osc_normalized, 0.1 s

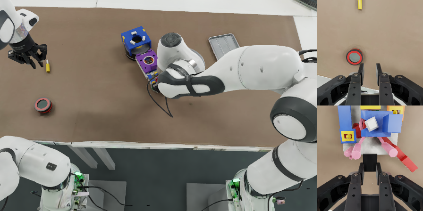R 370 -25 70, 1 1 -100, 47 -88 0, 24. L 367 476 245, 0 0 -100, 28 -96 0, 25. Camera -181 9 1031, 44 0 -90, 3 -100 2

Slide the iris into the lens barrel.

[0.000, 0.001, -0.002, 0.008, -0.024, 0.002, 0.99, 0.000, 0.000, 0.000, 0.000, 0.000, 0.000, 0.43]
